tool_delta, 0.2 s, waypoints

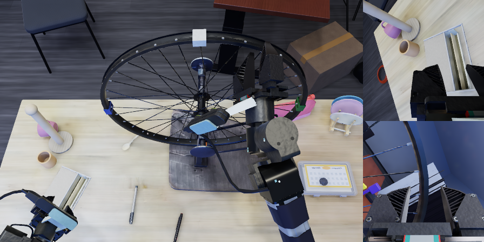R 145 482 426, 0 -31 95, 37 -88 -29, 56. L -421 972 231, 0 56 83, 68 61 -41, 54. Camera 1117, -2 88 48, 100 3 0

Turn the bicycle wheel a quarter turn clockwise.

R497493515503500501500 L500500500500500500501
